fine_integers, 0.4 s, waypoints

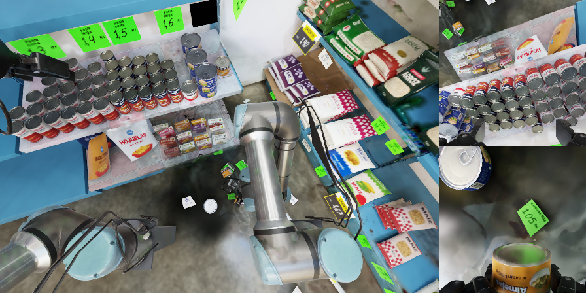R 194 -139 83, -29 1 -96, 86 -45 -26, 66. L 369 366 930, 47 1 -88, -1 100 1, 88. Camera 73 -4 1254, 38 0 -93, 1 -100 1
19404,-13918,8256,-25183,-15551,3656,6606,36903,36642,92965,-50,26490,88,8759

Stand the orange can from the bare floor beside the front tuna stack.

27395,-13752,17672,-23534,-21550,802,2637,36903,36645,92967,-50,26489,90,8760
